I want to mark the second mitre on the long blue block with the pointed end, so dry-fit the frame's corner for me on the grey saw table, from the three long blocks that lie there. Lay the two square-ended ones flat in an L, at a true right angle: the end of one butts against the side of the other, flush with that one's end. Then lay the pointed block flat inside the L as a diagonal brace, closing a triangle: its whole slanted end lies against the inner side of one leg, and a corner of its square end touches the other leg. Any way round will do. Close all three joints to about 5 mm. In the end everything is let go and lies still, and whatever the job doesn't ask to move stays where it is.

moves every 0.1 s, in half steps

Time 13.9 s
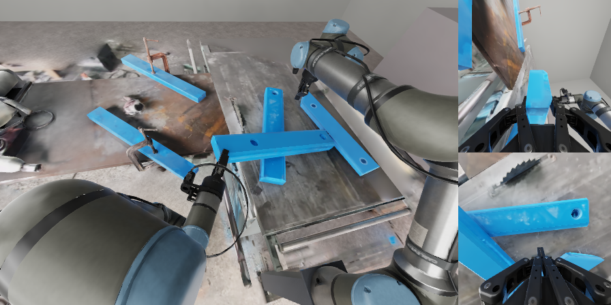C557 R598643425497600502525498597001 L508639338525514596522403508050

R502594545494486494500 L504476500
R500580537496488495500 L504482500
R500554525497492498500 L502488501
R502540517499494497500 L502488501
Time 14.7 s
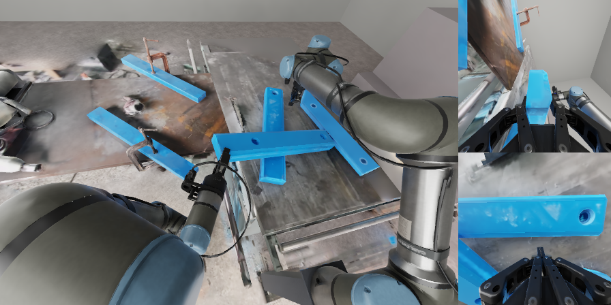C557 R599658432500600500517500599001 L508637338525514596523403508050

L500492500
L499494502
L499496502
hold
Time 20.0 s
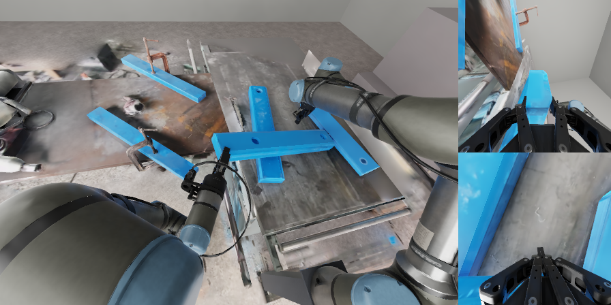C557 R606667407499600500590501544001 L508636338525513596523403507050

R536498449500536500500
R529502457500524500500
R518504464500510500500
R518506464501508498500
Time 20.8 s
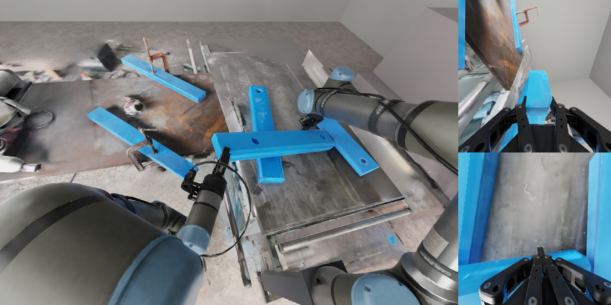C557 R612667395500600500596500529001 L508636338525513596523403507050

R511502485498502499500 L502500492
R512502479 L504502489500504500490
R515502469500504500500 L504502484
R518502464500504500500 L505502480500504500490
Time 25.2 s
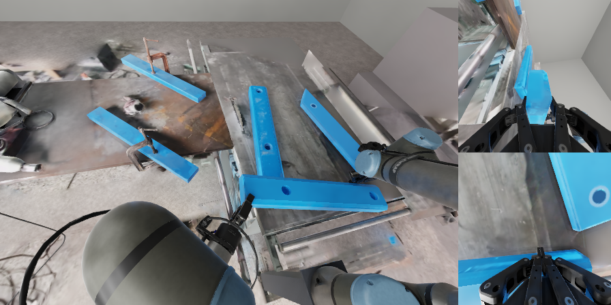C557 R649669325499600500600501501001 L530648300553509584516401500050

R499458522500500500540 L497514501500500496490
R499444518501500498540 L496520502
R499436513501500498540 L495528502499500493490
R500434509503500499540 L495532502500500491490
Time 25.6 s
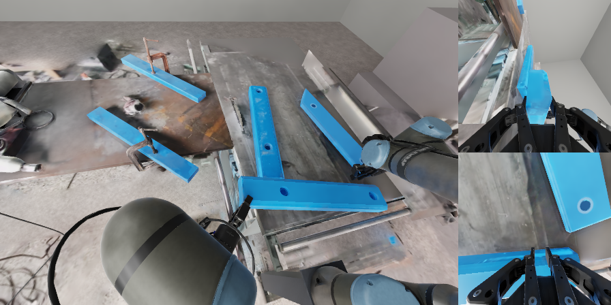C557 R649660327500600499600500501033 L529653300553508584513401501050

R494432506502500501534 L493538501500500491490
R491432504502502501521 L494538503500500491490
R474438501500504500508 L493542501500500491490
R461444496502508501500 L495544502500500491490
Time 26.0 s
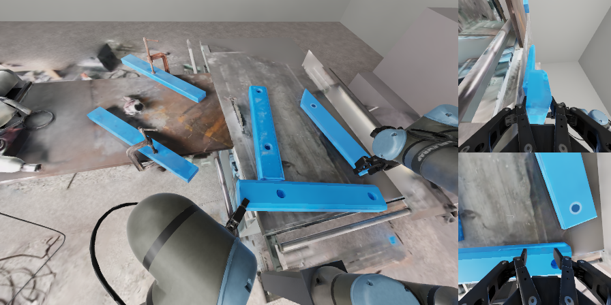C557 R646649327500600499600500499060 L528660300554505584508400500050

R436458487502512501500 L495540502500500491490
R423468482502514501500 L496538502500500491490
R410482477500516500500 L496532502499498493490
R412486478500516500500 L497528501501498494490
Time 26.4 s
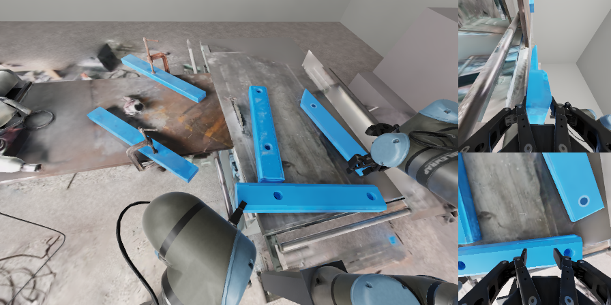C557 R633643324500600499599500490060 L528667300554502584503400500050

R410490477500516500500 L497516501
R412492478502516501500 L499512502
R411492475502516501500 L499504502499500497530
R411492475502516501500 L499502502499500497530
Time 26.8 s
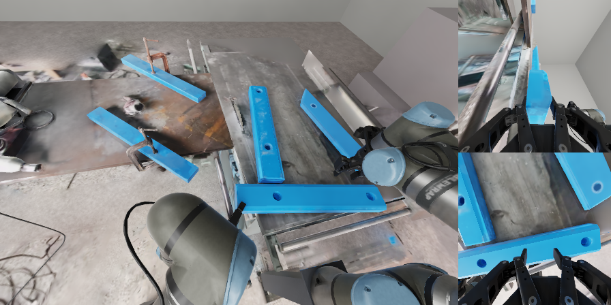C557 R617642319500600500598500480060 L528669300554501584501400500054

R411490475500516500500 L500498500500500500530
R410490477500516500500 L499498502500500500521
R410490477500516500500 L499500502499500502509
R411492475500516500500
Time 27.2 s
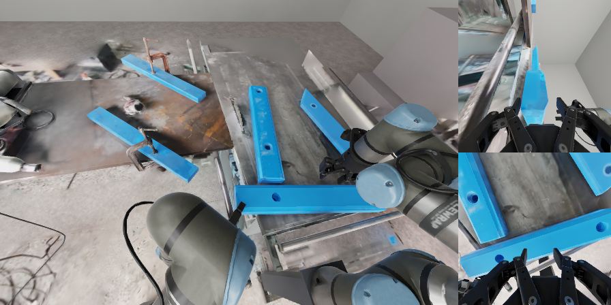C557 R601641315500600500595500470060 L528669300554501584501400500080

R411492475500516500500 L491500488
R411492475502516501500 L486500476
R411490475502516501500 L473498457
R411492475502516501500 L468502447
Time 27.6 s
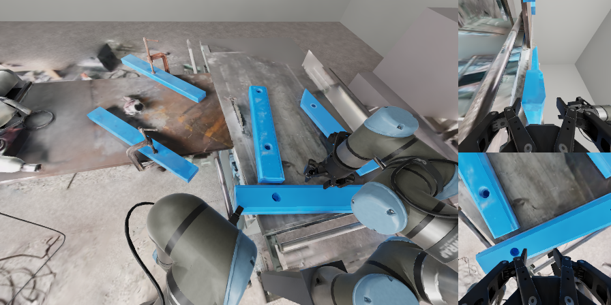C557 R585639310500600500592500460060 L524668295554501584501400500080

R411492475500516500500 L459500447
R411492475500516500500 L459498451
R411494475500516500500 L448488482500496500500
R410494477502516501500 L440480509500494500500
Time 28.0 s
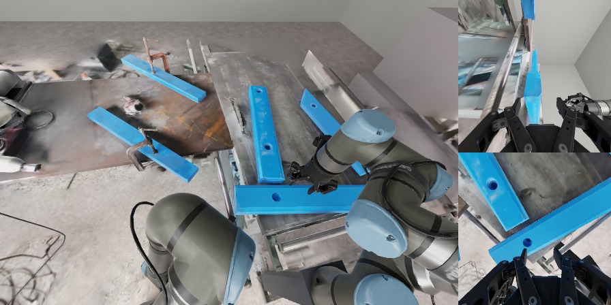C557 R570639305500600500587499451060 L516667289553501585501400500080

R410502477502514501500 L422470541500490500500
R410506477500514500500 L412462549500490500500
R412514478499514502500 L405460554500488500500
R412518478499514502500 L405460554500488500500
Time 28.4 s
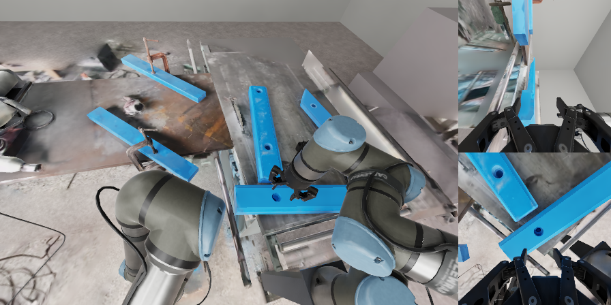C557 R554640301500600500582500443060 L500661298547501588501400500080

R413526479501514503500 L408460554500488500500
R414532477500512500500 L410460553500488500500
R418538479500512500500 L424466545500490500500
R420540480500510500500 L435470537500492500500
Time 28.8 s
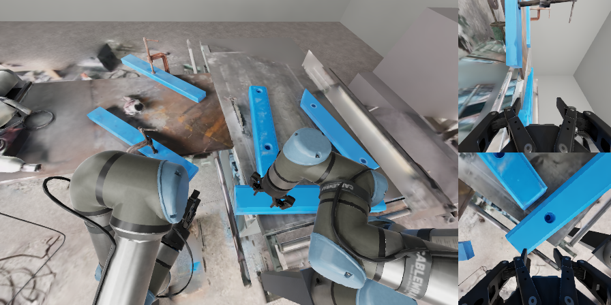C557 R539647297500600500578500437060 L485654307540501592501400501080

R421544481500512500500 L456480526
R424548480500510500500 L467484518500496500500
R430546481500510500500 L485494510
R434542483502508501500 L494496503
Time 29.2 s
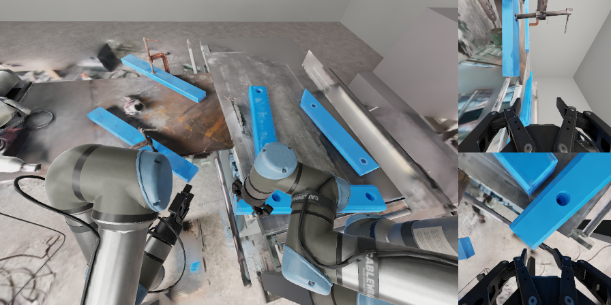C557 R526655294500600500573500432060 L480652310538501592501400501080

R451530489500506500500
R463522493500504500500
R480508498
R488502498
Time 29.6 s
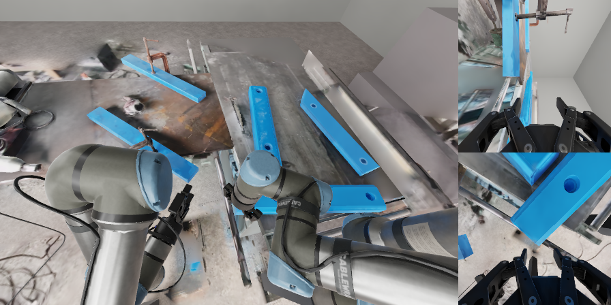C557 R521659292501600500572499430060 L480652310538501592501400501080

R496496500
R496498500
R496498500
R496498500
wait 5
R500514496
R500528491
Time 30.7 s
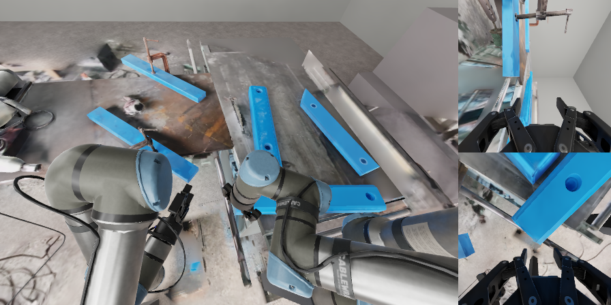C557 R520660292500600500572500430060 L480652310538501592501400501080

R502556492
R503572495
R504576500
R506568501
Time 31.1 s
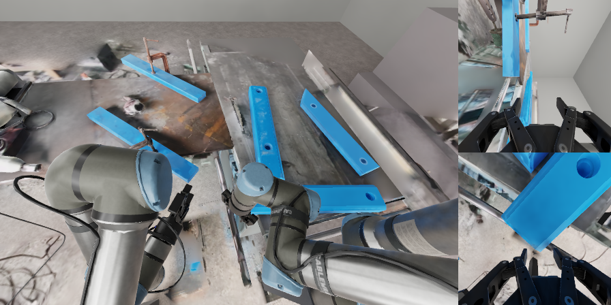C557 R520671291500600500572500430060 L480652310538501592501400501080

R511544509
R519528515
R523508520
R525504521
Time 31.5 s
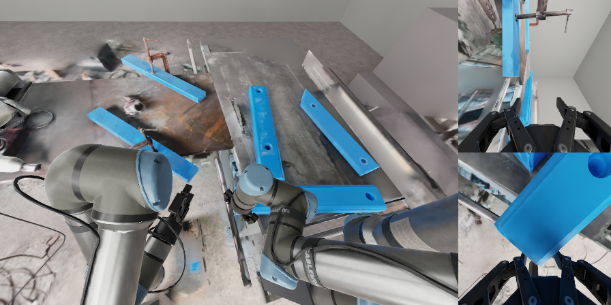C557 R522676294500600500572500430060 L480652310538501592501400501080

R528498516
R531496511
R533494507
R535494508
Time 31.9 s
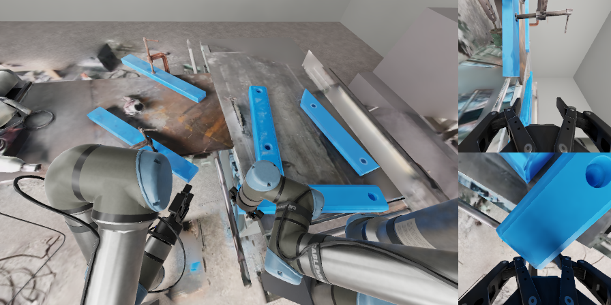C557 R527675296500600500572500430060 L480652310538501592501400501080

R535492508
R535492508
R533490507
R533492507
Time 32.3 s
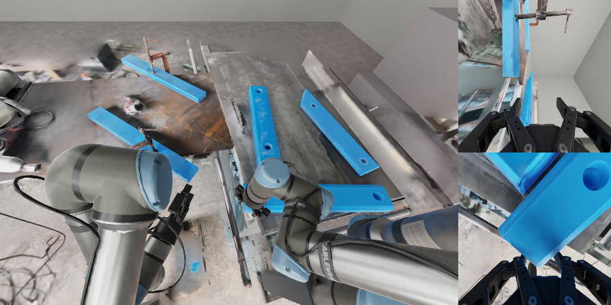C557 R532673298500600500572500430060 L480652310538501592501400501080

R533490507
R535492508
R535490508
R535492508
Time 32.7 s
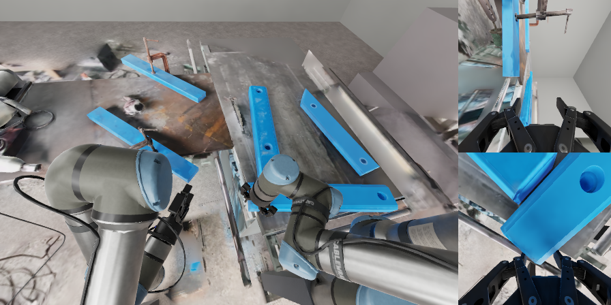C557 R538672299500600500572500430060 L480652310538501592501400501080

R533492507500502500500
R533492507
R533492507
R535492508
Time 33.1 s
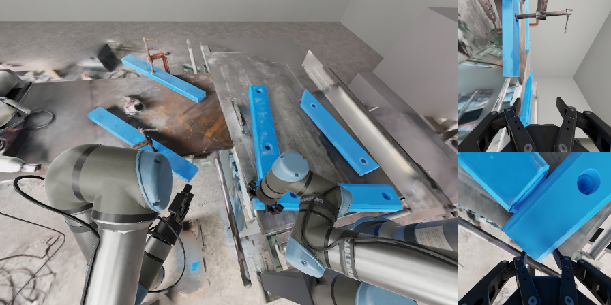C557 R543670300500600500571500430060 L480652310538501592501400501080

R533496507
R531498506
R520500502
R511500501
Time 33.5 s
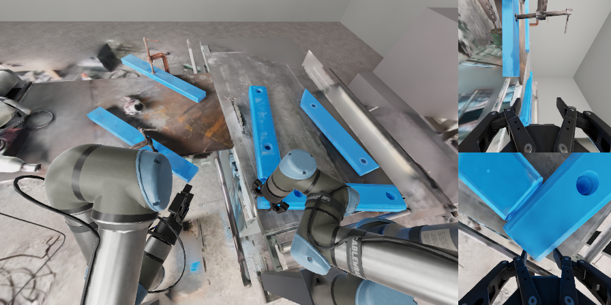C557 R547669301500600500571500430060 L480652310538501592501400501080

R504502500
R504502500
R503502499
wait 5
R506500501
R511500504
R516500504500502500500
R513500505
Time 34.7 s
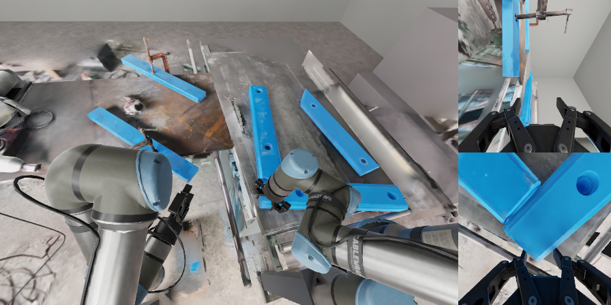C557 R549670302500600500571500429060 L480652310538501592501400501080

R511500504
R509500505
R505500503
hold
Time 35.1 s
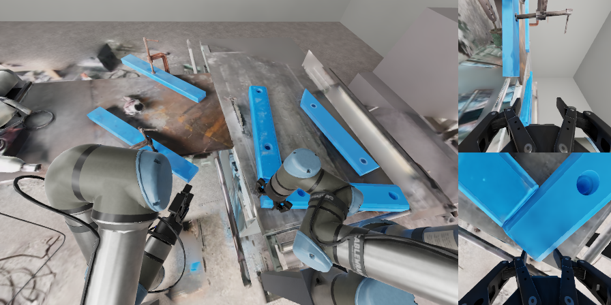C557 R550670302500600500571500429060 L480652310538501592501400501080

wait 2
R492488493
R485476487
R483448486
R487426490
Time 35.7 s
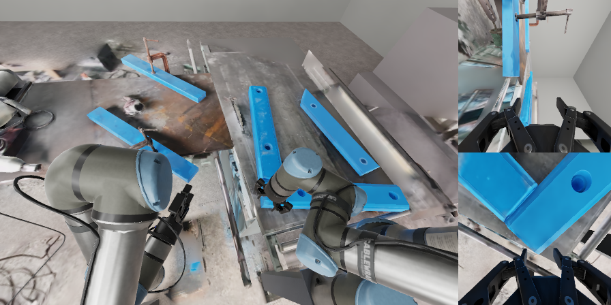C557 R549664300500600500571500429060 L480652310538501592501400501080

R503414499502498501460
R516416504500498500460
R556438518500492500460
R585454528499486502460
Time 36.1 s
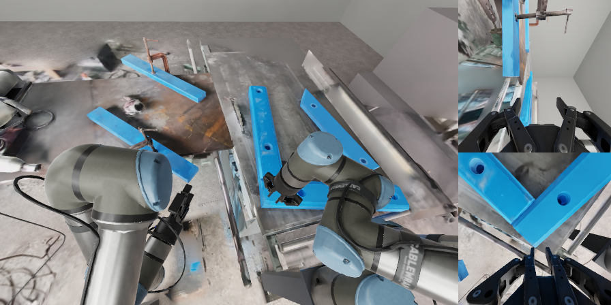C557 R555651302501600500573499431023 L480652310538501592501400501080

R620476536501480503473
R631482540499478502481
R639486542500478500493
R641486543500478500500
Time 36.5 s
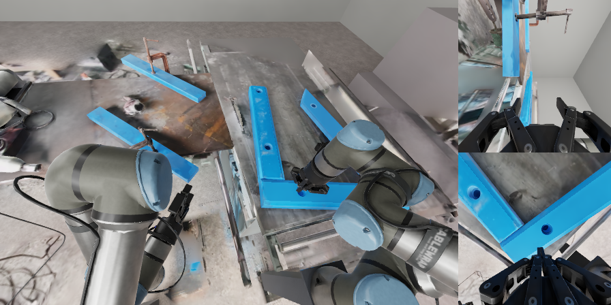C557 R576648308500600500580500440001 L480652310538501592501400501080

R641488539502478501500
R643490535500476500500
R644494522500476500500
R646498514500476500500
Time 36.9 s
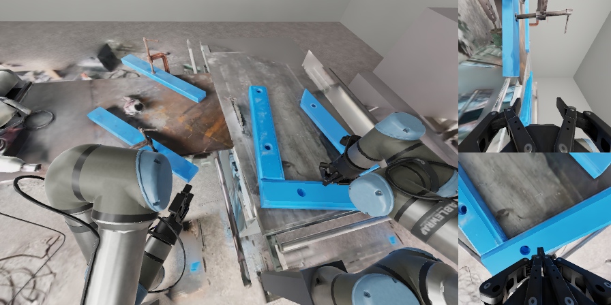C557 R602647314500600500588500453001 L480652310538501592501400501080

R641504499500476500500
R631506491500476500500
R625510479500476500500
R621512472502478501500
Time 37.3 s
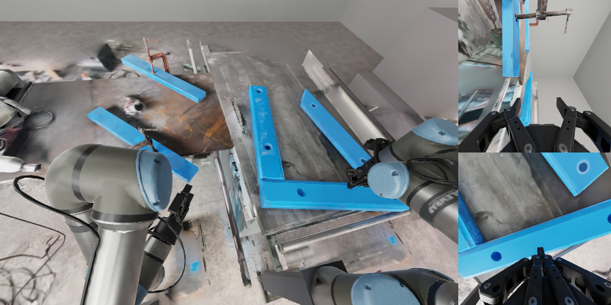C557 R629648311500600500595500468001 L480652310538501592501400501080

R618518461502478501500
R614520452500478500500
R612526444500476500500
R609526442500476500500
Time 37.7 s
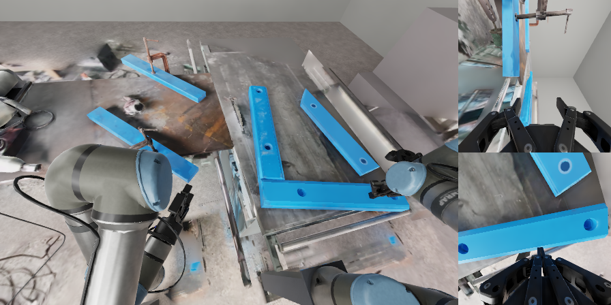C557 R648651304500600500598500480001 L480652310538501592501400501080

R604526442500478500500
R599524443500480500500
R584520453500484500500
R572516462500486500500
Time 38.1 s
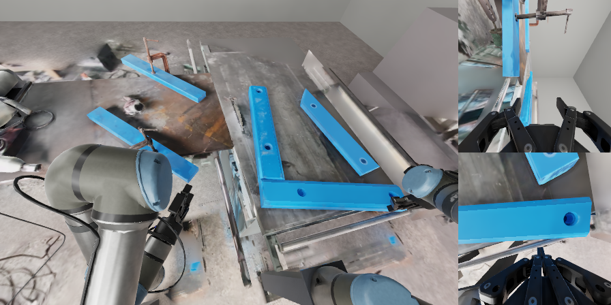C557 R667656292500600500600500494001 L480652310538501592501400501080

R549510475500490500500
R538508482500492500500
R517502494
R509500500
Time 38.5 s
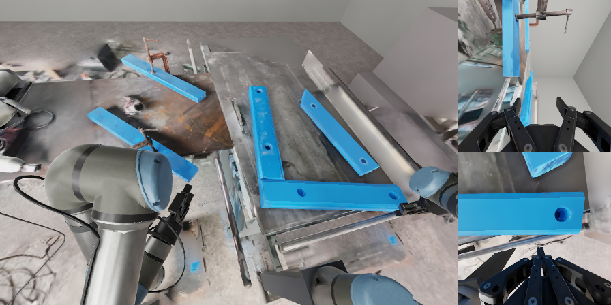C557 R673658289500600499600500498001 L480652310538501592501400501080

hold
hold
R501512503
R501526503
R499552502
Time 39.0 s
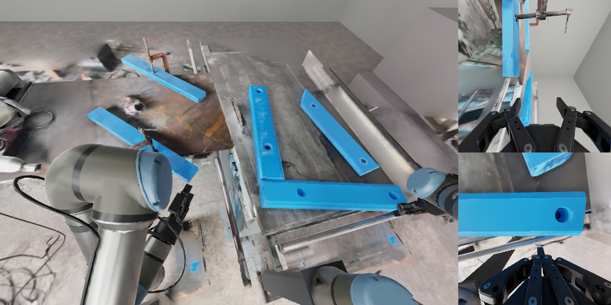C557 R673661289500600500600500498001 L480652310538501592501400501080

R499564502
R500562504
R501550507
R499530513
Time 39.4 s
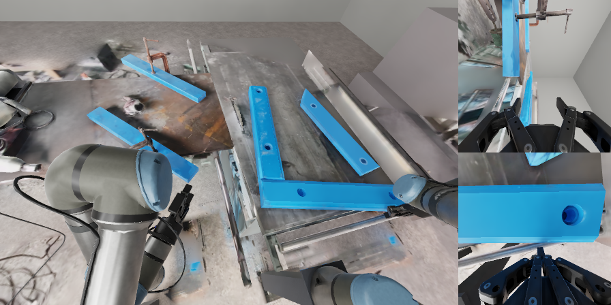C557 R673670290500600500600500498001 L480652310538501592501400501080

R498518520
R501506523
R502502524
R504500521502498501500
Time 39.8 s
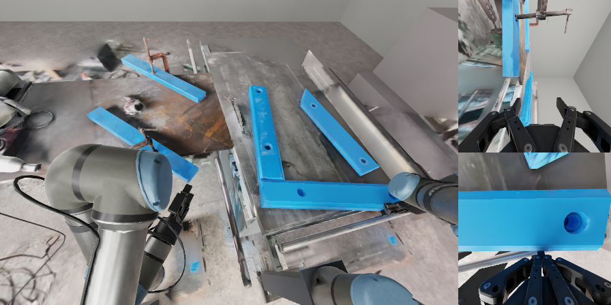C557 R673672294500600499600500498001 L480652310538501592501400501080

R503500520
R502500513
R501498507
R500498504
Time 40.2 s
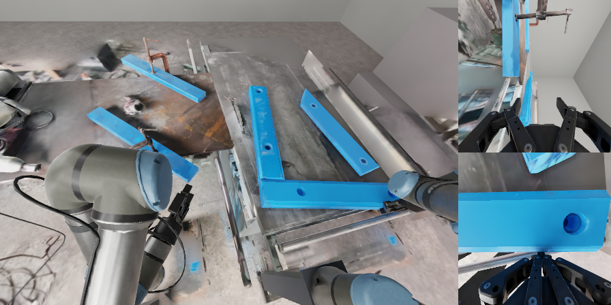C557 R674672295500600500600500499001 L480652310538501592501400501080

R500498504
R500498504
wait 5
R499488493
R499476486
R499448481500498500540
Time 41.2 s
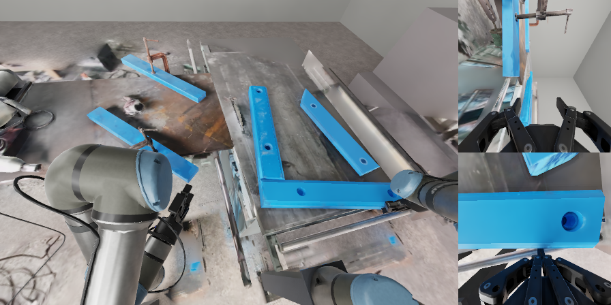C557 R673669294500600500600500499001 L480652310538501592501400501080

R502432485498498499540
R500408496500498500540
R501400503498496499540
R497410530500484500540
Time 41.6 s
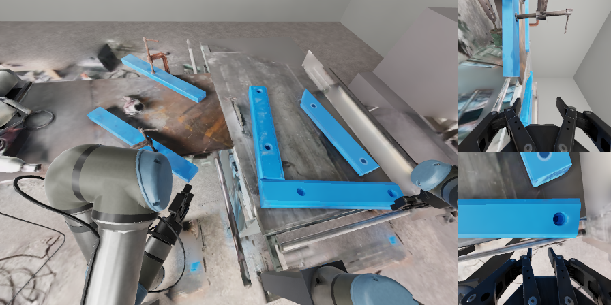C557 R673653294500600500600500502046 L480652310538501592501400501080

R496432553500474500540
R494464593500456500536
R491482614500444500523
R489496636498430499511
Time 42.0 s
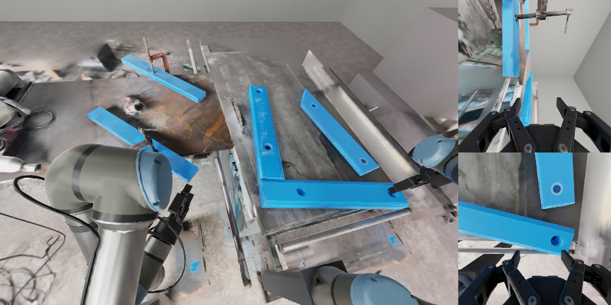C557 R672646312500600501596500530088 L480652310538501592501400501080

R489498638498428499500
R488500643498424499500
R488500640497424501500
R490500639499424502500
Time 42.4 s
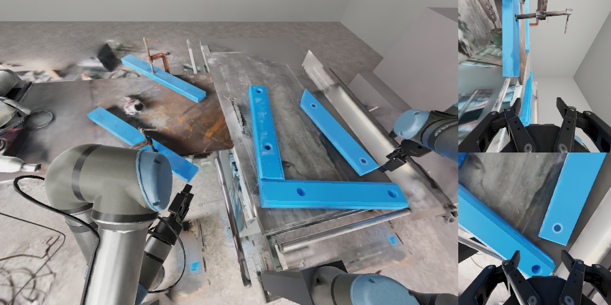C557 R670645338500600500571500570088 L480652310538501592501400501080

R489500641498424499500
R489500641500424500500
R489500641498424499500
R492502640500426500500
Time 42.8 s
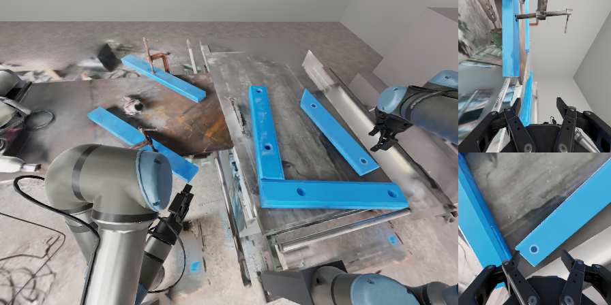C557 R668644364500600500531500595088 L480652310538501592501400501080

R489504641498428499500
R496512638498434499500
R500522633498440499500
R511538623498452499500
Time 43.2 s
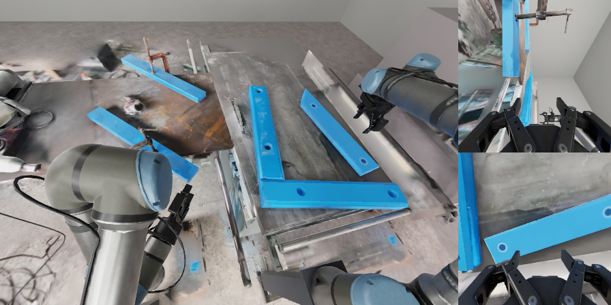C557 R667646389500600501491499600088 L480652310538501592501400501080

R517546616497458501500
R524556601497468501500
R526558593500472500500
R525554574500480500500
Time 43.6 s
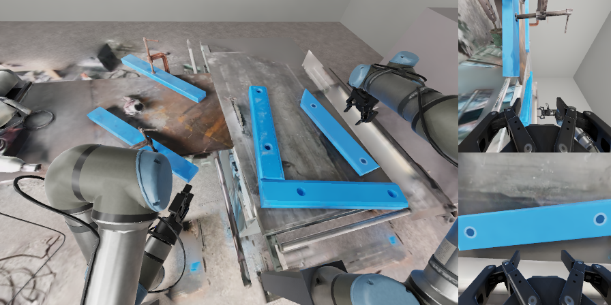C557 R671655408500600501470499596088 L480652310538501592501400501080

R522548563498484499500
R517534539497488501500
R512526527498492499500
R506514510
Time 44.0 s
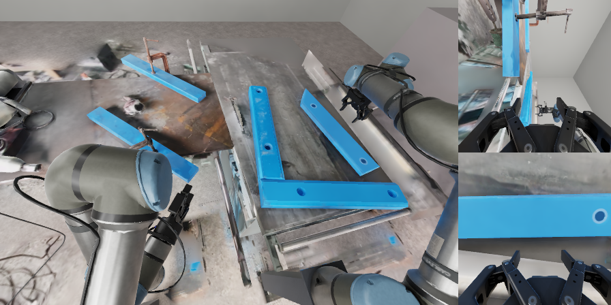C557 R674660416500600500464500593088 L480652310538501592501400501080

R503510502
R501506498
R502504497
R502504497
R502504497
R501504498
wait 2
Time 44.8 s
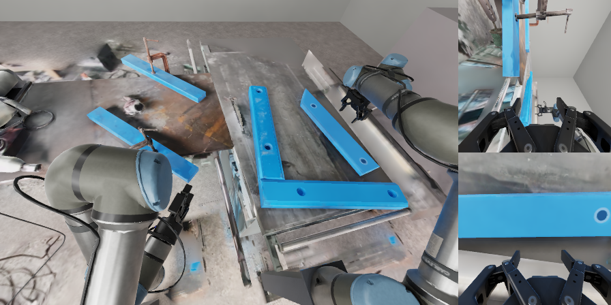C557 R674661416500600500463500593088 L480652310538501592501400501080

hold
hold
R501516498
R501532498
R500558500
